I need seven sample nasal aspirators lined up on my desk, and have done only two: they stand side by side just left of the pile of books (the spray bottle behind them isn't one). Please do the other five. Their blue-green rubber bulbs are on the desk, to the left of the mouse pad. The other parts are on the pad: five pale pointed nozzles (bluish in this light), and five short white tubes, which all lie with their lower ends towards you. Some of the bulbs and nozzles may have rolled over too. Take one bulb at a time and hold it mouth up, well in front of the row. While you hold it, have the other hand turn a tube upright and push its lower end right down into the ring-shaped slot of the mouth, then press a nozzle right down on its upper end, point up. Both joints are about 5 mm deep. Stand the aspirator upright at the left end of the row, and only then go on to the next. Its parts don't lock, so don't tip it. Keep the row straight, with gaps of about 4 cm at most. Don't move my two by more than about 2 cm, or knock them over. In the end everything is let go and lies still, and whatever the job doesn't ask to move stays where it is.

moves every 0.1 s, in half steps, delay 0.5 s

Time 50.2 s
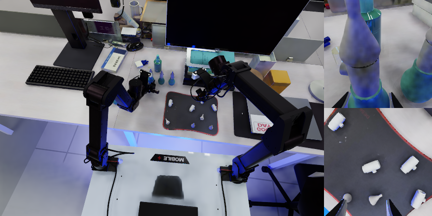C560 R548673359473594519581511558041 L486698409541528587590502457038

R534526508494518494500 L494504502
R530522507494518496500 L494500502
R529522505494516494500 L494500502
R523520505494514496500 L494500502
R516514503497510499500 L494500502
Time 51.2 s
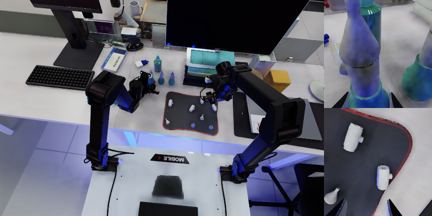C560 R566686360494599512596502529041 L486700409541528587590502457038

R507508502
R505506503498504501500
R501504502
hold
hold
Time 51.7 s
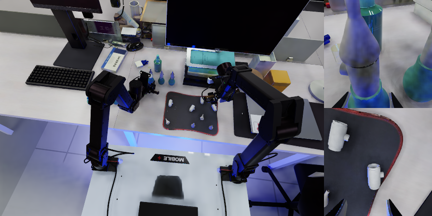C560 R569688360498599510597500523041 L486699409540527587590502458038

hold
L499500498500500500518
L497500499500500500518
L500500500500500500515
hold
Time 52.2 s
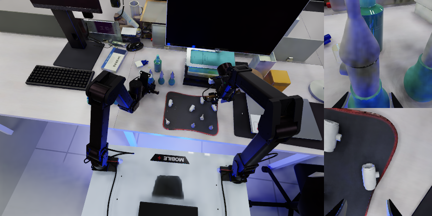C560 R570689360499600509598499521041 L486699409540527587591502458038

hold
hold
hold
L491492480
L481482460
L475444449499490498500
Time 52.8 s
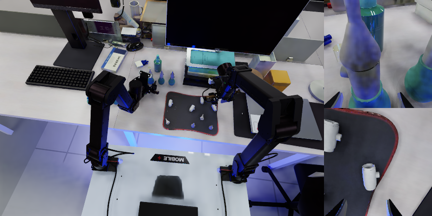C560 R570689360499600509598499521041 L485699409540527588591502458055

L472412448499482498500
L467402446497476499500
L460410444492474503500
L450432432491470503500
L443448422489466504500
